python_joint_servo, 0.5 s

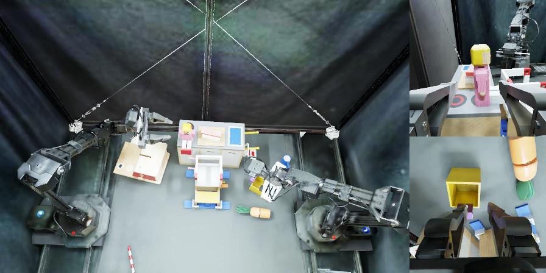R joints -30 -21 50 0 44 -1, 133 -235 107, 14 24 -96, -88 47 -2, 26. L joints 68 4 33 -103 73 133, 292 133 265, -2 -100 1, -100 2 -6, 52. Camera -214 14 1245, 44 -1 -90, 2 -100 2
right.servo_j([-0.527, -0.364, 0.869, -0.003, 0.767, -0.022])
right.gripper.move(0.026)
left.servo_j([1.188, 0.068, 0.580, -1.801, 1.271, 2.315])
left.gripper.move(0.052)

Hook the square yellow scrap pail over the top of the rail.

right.servo_j([-0.519, -0.292, 0.898, 0.007, 0.685, 0.012])
left.servo_j([1.125, 0.109, 0.589, -1.851, 1.237, 2.333])
